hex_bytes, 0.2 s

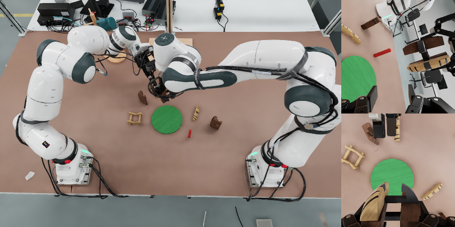R -24 856 540, 0 100 0, 87 0 50, 83. L -104 916 647, 46 28 -85, -16 -91 -39, 55. Camera 1123, -1 90 44, 100 1 0

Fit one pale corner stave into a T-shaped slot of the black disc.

80080080080080080082E8017BE7D28BA7E966D62D
